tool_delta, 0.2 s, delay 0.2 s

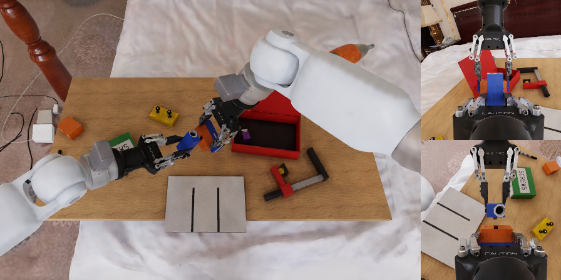R -16 679 403, -46 89 -3, -43 -20 88, 60. L -62 671 376, 79 38 48, 44 19 -88, 30. Camera 987, 0 87 50, 100 1 0

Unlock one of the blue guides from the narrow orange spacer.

R500500500500500500488 L502500493500501500488
